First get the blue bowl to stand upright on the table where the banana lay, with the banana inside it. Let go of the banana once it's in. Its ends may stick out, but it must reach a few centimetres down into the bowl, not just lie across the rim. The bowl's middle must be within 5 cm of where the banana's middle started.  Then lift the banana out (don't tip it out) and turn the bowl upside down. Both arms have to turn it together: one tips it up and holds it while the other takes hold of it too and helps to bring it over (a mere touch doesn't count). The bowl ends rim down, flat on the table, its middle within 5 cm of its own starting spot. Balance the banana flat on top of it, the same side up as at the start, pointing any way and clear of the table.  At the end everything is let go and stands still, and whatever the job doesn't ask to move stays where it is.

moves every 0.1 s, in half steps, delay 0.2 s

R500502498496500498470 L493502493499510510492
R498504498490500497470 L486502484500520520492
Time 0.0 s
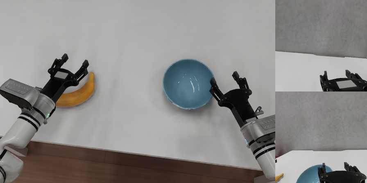C572 R554742340466518592593518531062e572682237 L455748356545525586588474461062e421683255

R501506494483500496481 L469504474500530536495
R503506492477502495500 L464506466500540548500
R503506492477502493500 L460504465502544552500
R503506494477500493500 L461504464502546550500
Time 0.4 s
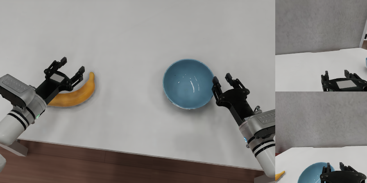C572 R553743340466527590593520529033e576682230 L452749352554535576583490445054e412681253

R503508494477500493500 L461504462502546550500
R503506496477500491500 L460504465502546552500
R500502496477498491500 L464502466502546550500
R502500498479498490500 L464502466502546550500
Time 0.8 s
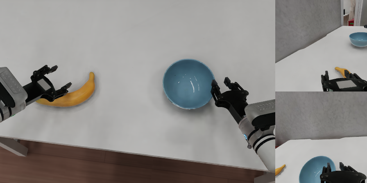C572 R552746338468545584594522524033e586677226 L445751344560556557559517421054e396670255

R504500502481498492500 L464502466502546550500
R502500502483498492500 L464500466502546550500
R504496503489498493500 L468500472501542546500
R502496504494500497500 L473500475501538540500
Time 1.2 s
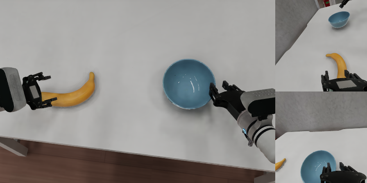C572 R551747337470559575595522521033e595668234 L437752335552576539522532408054e387656262

R502498504 L484498484501526528500
L489496493502516516500
L496498497501508508500
hold
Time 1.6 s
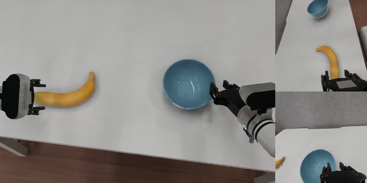C572 R552747337471563572596521520033e598664239 L432753331539588529493534406054e385644270

hold
hold
hold
hold
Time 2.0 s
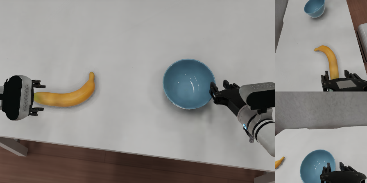C572 R552747337471563572596521520033e597664239 L431753330537589528490534406054e385643271

hold
R501512510 L506512503
R500522518502498500500 L513526507
R496534531 L524546511
R491542539 L530560515
R486536538 L531558510
R481528530 L529552509
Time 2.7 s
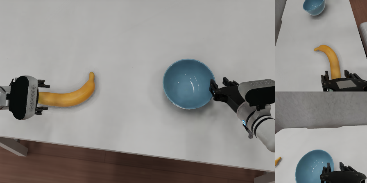C572 R553752342471563572596521521033e593667243 L434759332537589528489534407054e389648273

R484516522 L521536508500498498500
R490510513 L515522504
R493504507 L506510501
R496502502 L504504500
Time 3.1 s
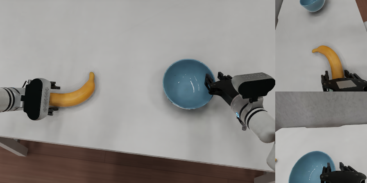C572 R551757347471563572596521521033e586670248 L438768334537588529490535407054e396657274

L504502500
L504500498
L504500498
hold
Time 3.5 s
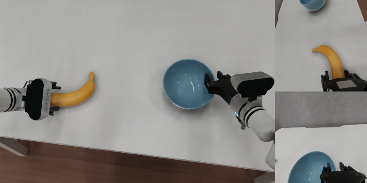C572 R551758348471563572596521521033e585670249 L439769335537588529490535407054e397658274

hold
R498500500500500500474 L500500500500500498460
R498500500500500500474 L500500500500500498460
R500500500500500500485 L502502496500500500460
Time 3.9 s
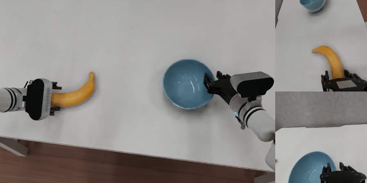C572 R550758348470563572595521521027e585670249 L439769335537588529490535407048e397658274

L503502496500500500464
L502502496498500500465
L498502496498500500465
L498502496
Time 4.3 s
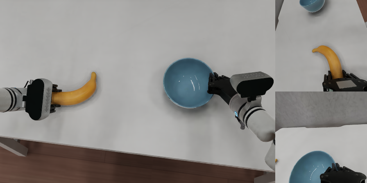C572 R550758348470563572595521521005e585670249 L440769335538588529490535407036e397658274

hold
hold
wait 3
R488490497500500500496 L501478494502504502490
R477480495500500500495 L503452490503506506490
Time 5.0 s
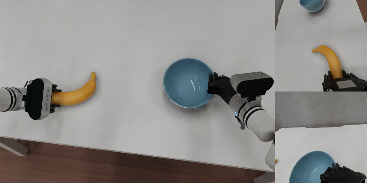C572 R550758348470563572595521521005e585670249 L439769335538588529490535407036e396657275

R452474488 L511416493507516511490
R440474483 L522392495510528515490
R419484479 L534398502513540521490
R411498476 L541414509515546524490
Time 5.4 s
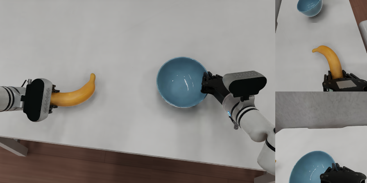C572 R543754347471563572596520521005e586670248 L440758332534590527483535408036e393645279

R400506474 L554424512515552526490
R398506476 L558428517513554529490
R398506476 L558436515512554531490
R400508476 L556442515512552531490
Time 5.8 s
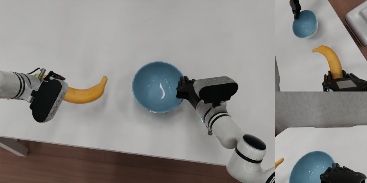C572 R526753343471562572596520521002e580676245 L447742332525593525448535422036e399624289

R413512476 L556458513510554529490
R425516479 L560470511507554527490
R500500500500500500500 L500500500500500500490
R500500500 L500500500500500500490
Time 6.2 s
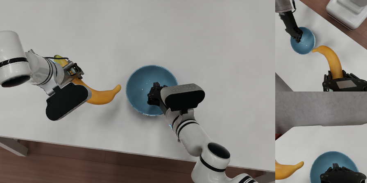C572 R508754339470562573595520522000e568682243 L457732335513596524416524451036e411616295

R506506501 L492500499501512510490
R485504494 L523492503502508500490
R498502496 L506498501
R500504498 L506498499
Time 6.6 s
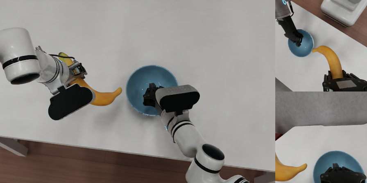C572 R507754339470562573595520522000e566683242 L457732336512596524413522455036e414615296

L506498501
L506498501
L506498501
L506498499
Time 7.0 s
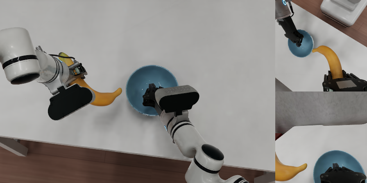C572 R507754339470562573595520522000e565683242 L457732336512596524413522456036e414615296

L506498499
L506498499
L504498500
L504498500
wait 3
